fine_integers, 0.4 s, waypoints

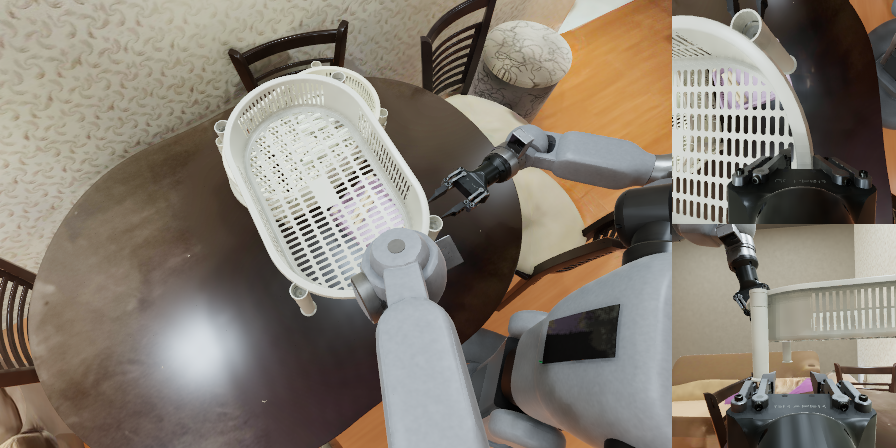R 313 -236 335, 54 84 8, 84 -54 -3, 42. L 376 -22 384, 10 -27 -96, -73 63 -26, 12. Camera 368 218 1107, 15 -40 -90, -93 -36 0
31285,-23580,33470,-15489,-8143,-16385,4169,37616,-2193,38408,12538,-28167,4571,1155

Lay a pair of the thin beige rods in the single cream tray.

33102,-25520,29268,-18221,-11170,-12427,4289,35679,10177,34322,12589,-28736,4242,0
